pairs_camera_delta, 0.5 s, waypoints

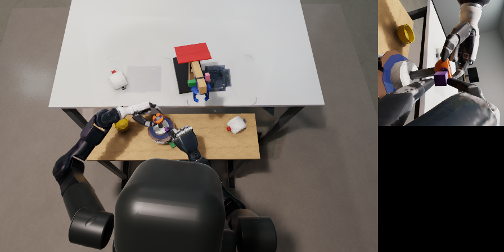R -87 16 1051, -74 -53 41, 3 -64 -77, 16, tips -1 93 167, 6 134 172, -6 102 117, -26 105 118, -44 107 116. L -132 -31 1071, 79 49 36, 37 -86 35, 46, tips -6 74 182, -5 141 187, 9 98 122, 27 101 123, 45 104 119. Camera 1085, 0 -37 -93

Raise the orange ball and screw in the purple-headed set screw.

R: position x=-1 y=-3 z=-1 rotation rx=+14.3 ry=+15.4 rz=-7.2 grip=-16 thumb thumb_x=+0 thumb_y=+0 thumb_z=+0 ring ring_x=+0 ring_y=+0 ring_z=+0 little little_x=+0 little_y=+0 little_z=+0 | L: position x=+0 y=+0 z=+0 rotation rx=+0.0 ry=+0.0 rz=-0.1 grip=-16 thumb thumb_x=+0 thumb_y=+0 thumb_z=+0 index index_x=+0 index_y=+0 index_z=+0
